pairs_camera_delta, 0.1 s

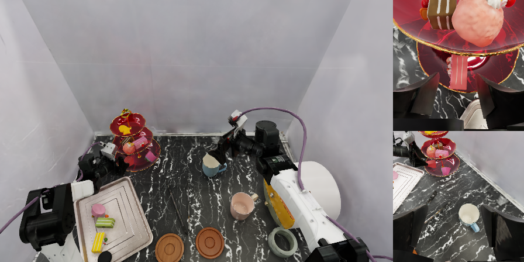R 81 45 722, -77 -27 58, 62 -56 56, 94. L -366 153 956, 37 -38 85, 92 27 -28, 62. Camera 857, 0 -70 -71

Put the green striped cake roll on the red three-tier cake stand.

R: position x=+0 y=+0 z=+0 rotation rx=+0.0 ry=+0.0 rz=-0.1 grip=+1 | L: position x=+8 y=-1 z=-3 rotation rx=+1.0 ry=+2.3 rz=+1.9 grip=-1
